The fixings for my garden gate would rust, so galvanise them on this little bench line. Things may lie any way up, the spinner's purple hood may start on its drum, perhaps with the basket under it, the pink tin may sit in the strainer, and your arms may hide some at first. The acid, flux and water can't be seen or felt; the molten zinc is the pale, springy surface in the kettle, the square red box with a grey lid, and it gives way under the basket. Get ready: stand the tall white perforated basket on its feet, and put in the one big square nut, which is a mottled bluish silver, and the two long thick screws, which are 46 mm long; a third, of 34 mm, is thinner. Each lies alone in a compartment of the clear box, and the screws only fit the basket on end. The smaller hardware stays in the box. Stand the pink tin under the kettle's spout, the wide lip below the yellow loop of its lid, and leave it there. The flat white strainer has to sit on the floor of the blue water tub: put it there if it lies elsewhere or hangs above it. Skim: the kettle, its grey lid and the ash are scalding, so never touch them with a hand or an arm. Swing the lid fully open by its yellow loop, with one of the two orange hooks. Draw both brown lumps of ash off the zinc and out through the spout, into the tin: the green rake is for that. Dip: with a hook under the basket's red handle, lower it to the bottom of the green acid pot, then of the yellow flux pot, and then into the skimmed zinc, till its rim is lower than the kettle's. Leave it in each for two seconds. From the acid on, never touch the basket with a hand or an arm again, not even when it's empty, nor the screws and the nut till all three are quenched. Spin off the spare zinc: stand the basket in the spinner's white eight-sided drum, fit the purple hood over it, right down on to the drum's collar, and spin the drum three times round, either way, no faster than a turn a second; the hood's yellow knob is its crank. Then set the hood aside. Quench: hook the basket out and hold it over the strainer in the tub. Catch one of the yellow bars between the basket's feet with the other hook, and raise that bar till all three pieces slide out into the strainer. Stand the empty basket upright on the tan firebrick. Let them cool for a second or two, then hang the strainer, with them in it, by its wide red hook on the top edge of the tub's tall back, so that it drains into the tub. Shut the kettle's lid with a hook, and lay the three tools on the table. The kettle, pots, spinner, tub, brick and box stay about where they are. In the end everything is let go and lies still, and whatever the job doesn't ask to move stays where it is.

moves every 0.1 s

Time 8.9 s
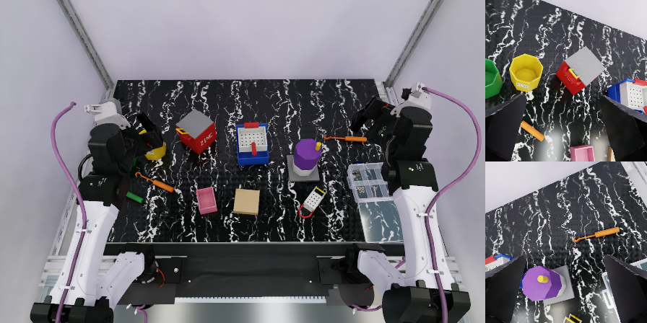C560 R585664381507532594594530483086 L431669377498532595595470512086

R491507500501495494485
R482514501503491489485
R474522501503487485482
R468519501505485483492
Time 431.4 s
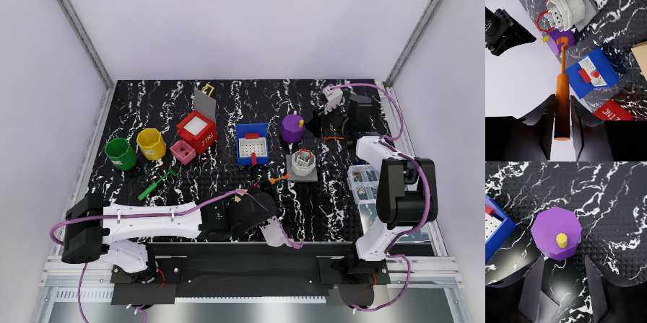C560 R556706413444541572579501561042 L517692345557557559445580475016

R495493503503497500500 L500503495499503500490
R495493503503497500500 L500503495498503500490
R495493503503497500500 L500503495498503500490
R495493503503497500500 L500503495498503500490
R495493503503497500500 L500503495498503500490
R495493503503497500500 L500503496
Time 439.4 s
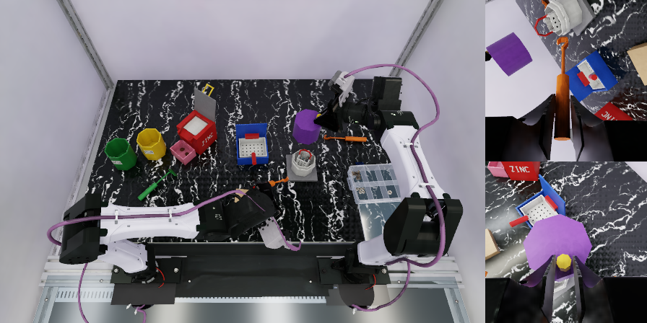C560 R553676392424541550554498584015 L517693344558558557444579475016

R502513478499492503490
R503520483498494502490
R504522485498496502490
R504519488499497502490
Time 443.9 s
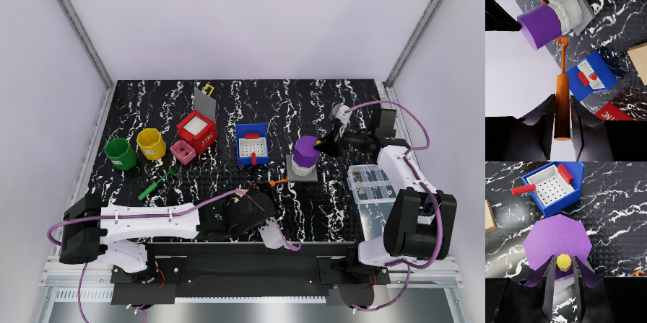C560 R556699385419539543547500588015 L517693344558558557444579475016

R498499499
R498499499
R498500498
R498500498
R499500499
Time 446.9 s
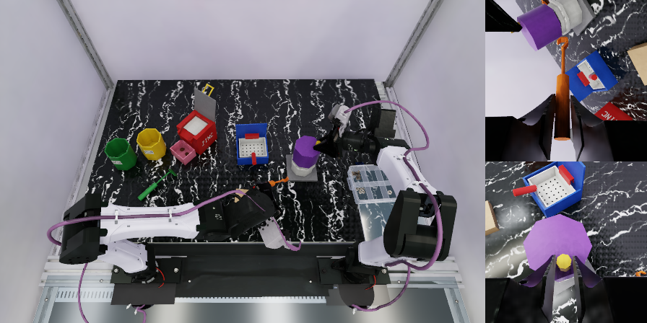C560 R555699385419539543547500588015 L517693344558558557444579475016

hold
hold
hold
hold
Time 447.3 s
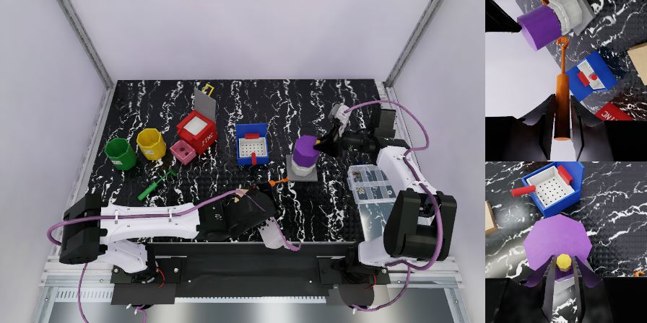C560 R555698385419539544547500588015 L517693344558558557444579475016

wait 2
R500502500
R500503502
R500505503498499500490
R500507503
R501509504497499501490
R501510505496500501490
R500510503496500501490
R500508502497499501490
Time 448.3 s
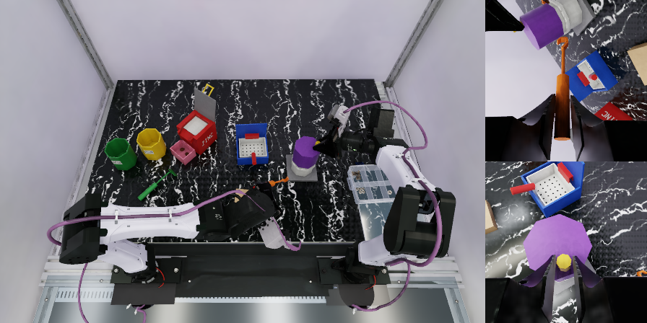C560 R555700385419539543547501588015 L517693344558558557444579475016

R500506501
R500505502
R500505502
R500505502
R500505502
R500504501
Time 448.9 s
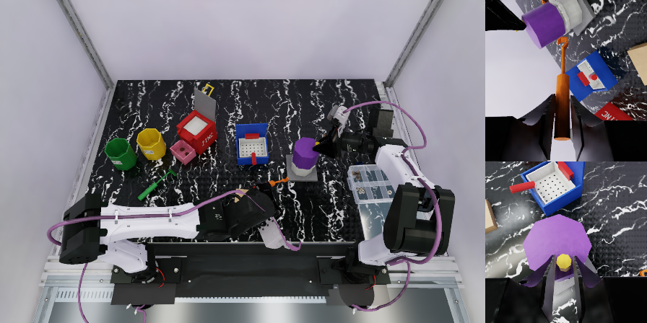C560 R556701386419540542547503588015 L517693344558558557444579475016

hold
R500497501
R500497501
R500497500
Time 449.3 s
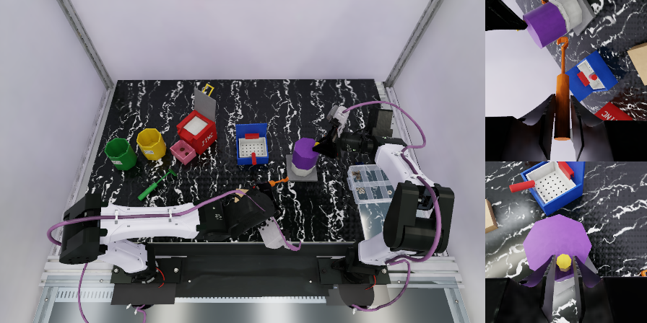C560 R555702386418540542547504588015 L517693344558558557444579475016

R500498500
R500498500
R500498500
R500498500
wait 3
R499501498501501500490
R499504496502501500490
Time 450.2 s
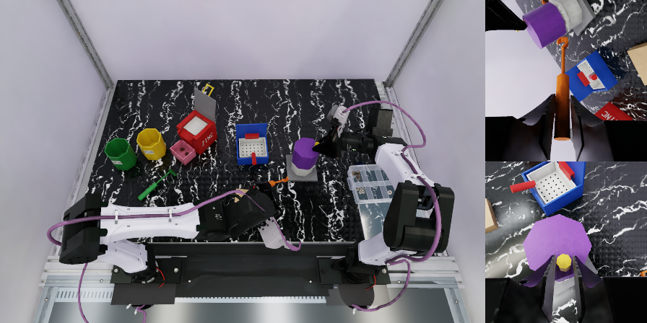C560 R555702386418540541547504588015 L517693344558558557444579475016

R499505496
R500507495503501500490
R500507494
R500506496
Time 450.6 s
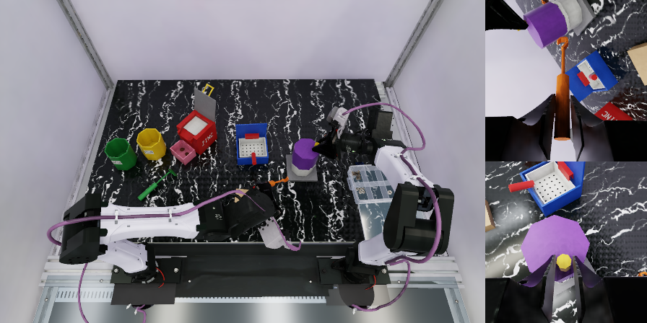C560 R555703386418539543546501589015 L517693344558558557444579475016

R500504497
R500504497
R501504497
R501504497
R500504497
R500504497
R500504497
R500504497
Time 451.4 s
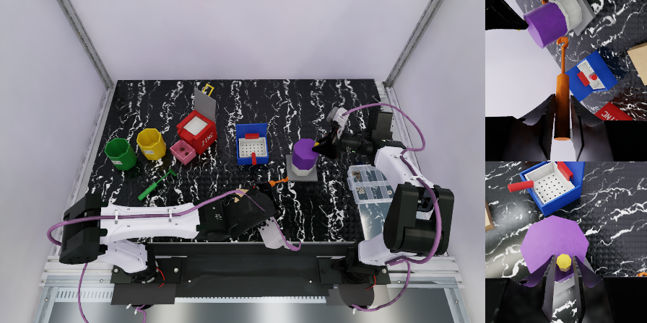C560 R555703386418538543546500589015 L517693344558558557444579475016

R500504497
R499503496
R500503497
R500503497
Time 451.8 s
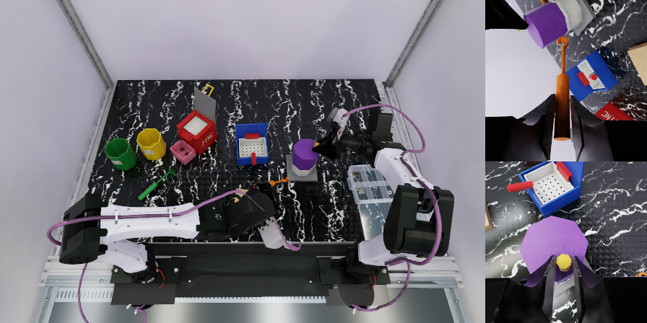C560 R555703386418538544547499588015 L517693344558558557444579475016

R500503498
R500503498
R500503498
R501503498
R500503498
R500503498
R500503498
R500503498
R500503498
R500503498
R500503499
R500502499
R501503499
R501502499
R501500505500501499490
R502498512502501499490
R501499518
R499501523501501499490
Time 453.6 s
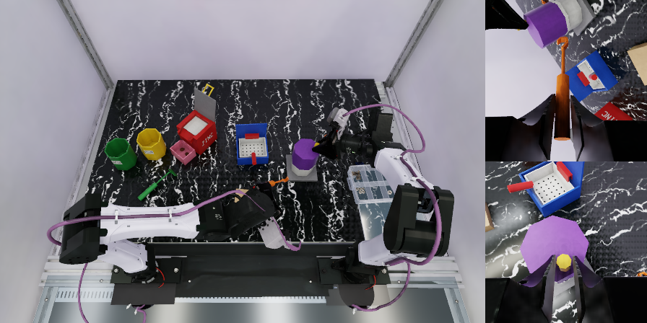C560 R555703386418538544547500588015 L517693344558558557444579475016

R494501527
R488501528
R482501523
R478500520
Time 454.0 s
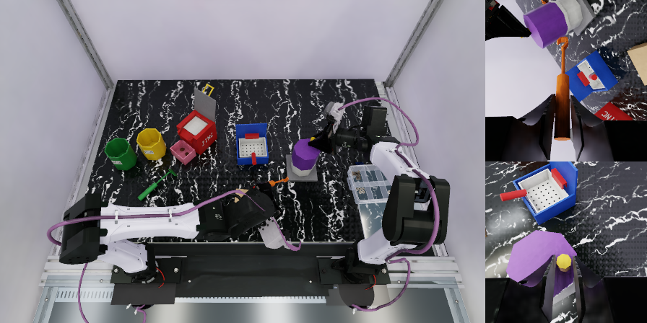C560 R553703391418537543547500589015 L517693344558558557444579475016

R476502510
R475504502500502499490
R477504494
R481504490500503499490
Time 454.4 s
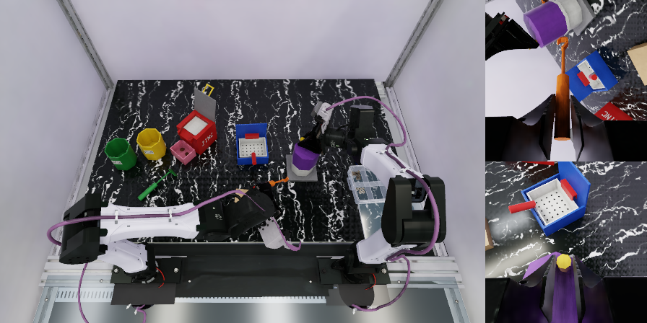C560 R544703390417537541544500590015 L517693344558558557444579475016

R490504487499505498490
R494504486500505498490
R501505484499504498490
R507506482499504498490
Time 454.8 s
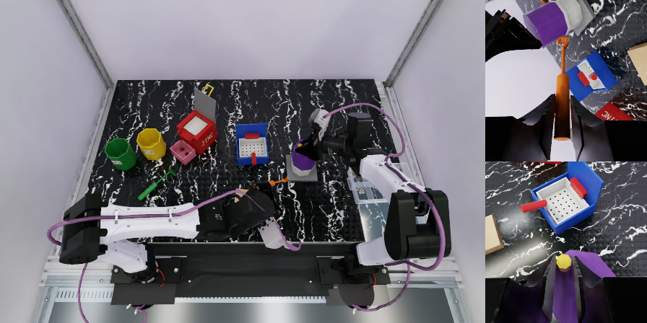C560 R542703385418537543546500589015 L517693344558558557444579475016

R512506482499502498490
R516506482
R520504487
R522503490
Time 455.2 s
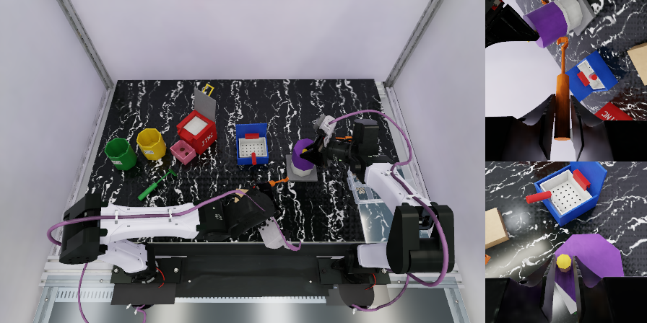C560 R546703380419537545548500588015 L517693344558558557444579475016

R524503499
R525501506500499499490
R523501514
R521501518
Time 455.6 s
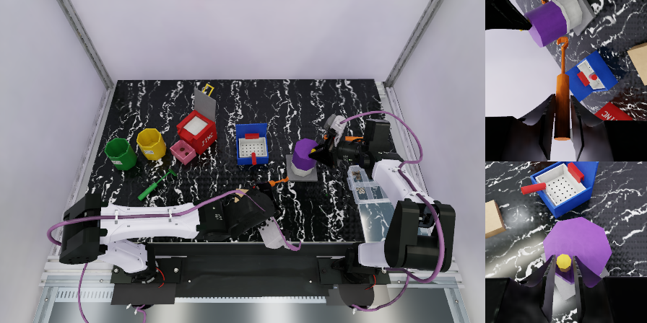C560 R553703380418536544547501588015 L517693344558558557444579475016

R515502522
R512502526
R504502529501500497490
R497502531502500497490
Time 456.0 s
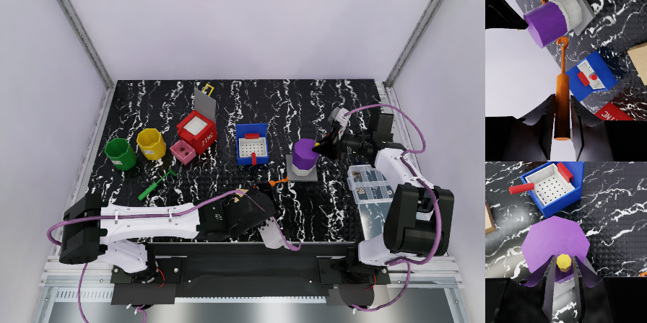C560 R555703386418537543547502588015 L517693344558558557444579475016

R491502529502501497490
R485502527502502497490
R480502521501502497490
R477502517500502498490
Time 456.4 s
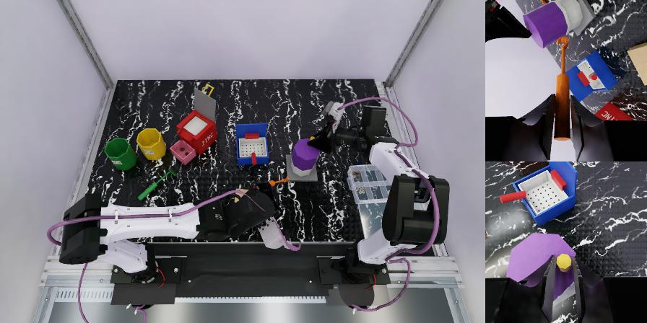C560 R551703392418537544547500588015 L517693344558558557444579475016

R475503507
R475504499
R479504492
R484504488500503498490
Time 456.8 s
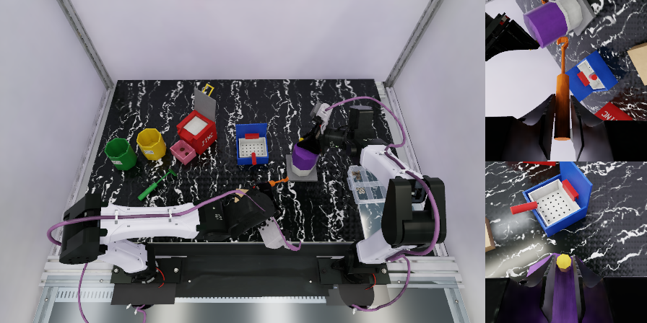C560 R543703390417536541544501590015 L517693344558558557444579475016

R492504486500505498490
R496504485500505498490
R502505485500504498490
R505505487499503498490
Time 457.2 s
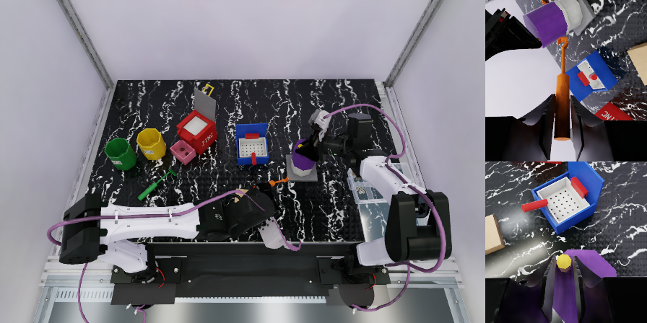C560 R542703384418537543547500588015 L517693344558558557444579475016

R507506489
R507506492
R508505492
R508504493
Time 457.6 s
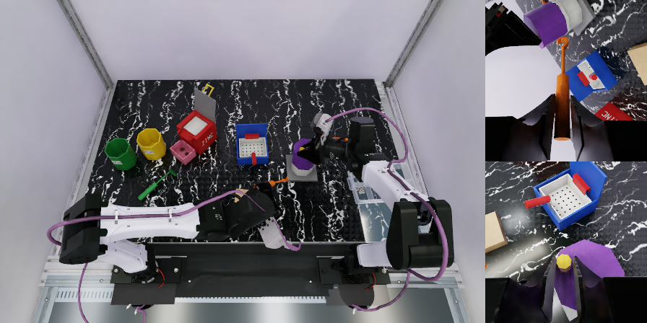C560 R543703381418537545548500588015 L517693344558558557444579475016

R509503493
R510502493
R509502494
R505502497
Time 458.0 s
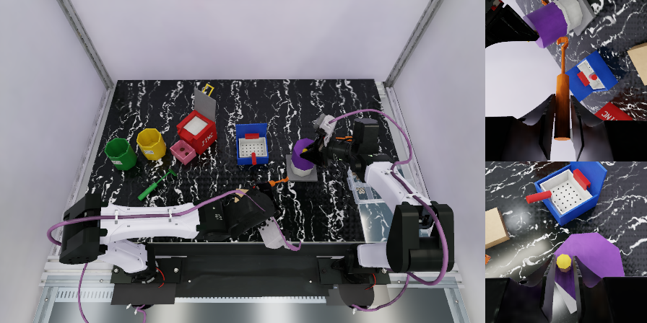C560 R545703380419538544548501588015 L517693344558558557444579475016

R501502499
hold
hold
hold
R502501500
R501501500
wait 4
R504502497500499499490
